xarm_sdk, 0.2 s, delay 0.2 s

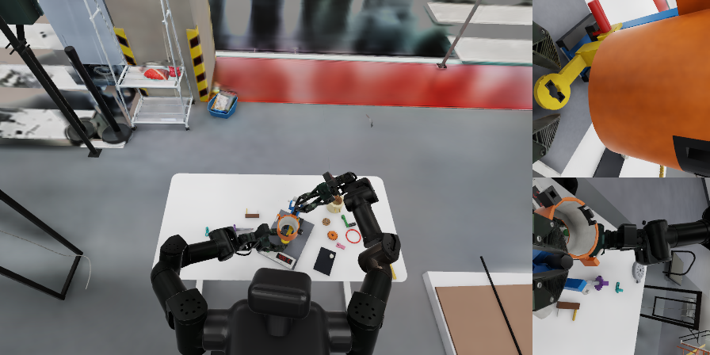R 522 -109 237, -26 83 -50, 96 29 0, 18. L 455 -68 34, 27 -82 -50, -95 -32 0, 52. Camera -109 45 1399, 56 -1 -83, 2 -100 2
right.set_servo_cartesian([522.2, -109.5, 237.1, -179.5, -60.3, 106.6])
right.set_gripper_position(158)
left.set_servo_cartesian([454.6, -68.5, 34.1, 179.9, -60.3, -71.4])
left.set_gripper_position(463)

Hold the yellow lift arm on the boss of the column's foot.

right.set_servo_cartesian([523.3, -107.6, 236.9, -178.9, -60.3, 107.0])
right.set_gripper_position(54)
left.set_servo_cartesian([454.7, -68.3, 34.1, 180.0, -60.2, -71.5])
left.set_gripper_position(467)
